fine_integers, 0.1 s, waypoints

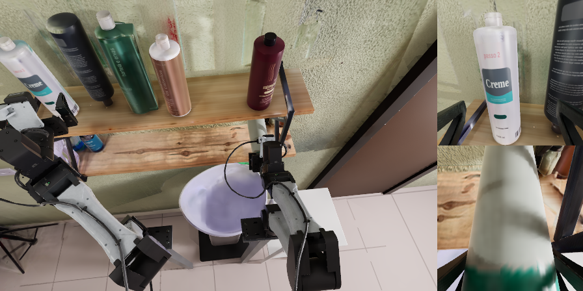R 260 -234 70, 74 -3 -67, -2 -100 2, 72. L 267 373 444, 97 21 8, 21 -98 -6, 98. Camera -159 -43 884, 51 -3 -86, -9 -100 -2
26043,-23419,7002,28496,-196,12573,7243,26661,37261,44449,-19968,-1541,-21602,9804

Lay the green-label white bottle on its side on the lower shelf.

25979,-23613,6516,28565,-633,12613,3198,28784,39728,42054,-20812,-2999,-20680,9786
